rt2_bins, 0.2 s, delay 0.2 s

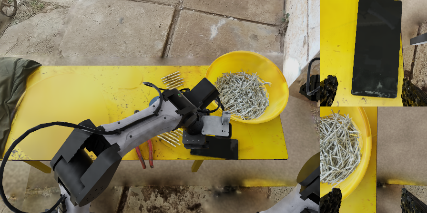R 400 -401 171, 40 22 -89, 8 -98 -21, 61. L 275 -113 70, -1 -45 -89, -100 4 0, 66. Camera 1 1 854, 42 3 -91, 8 -100 0

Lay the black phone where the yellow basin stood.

0 128 128 128 128 128 128 86 128 128 128 128 128 128 75
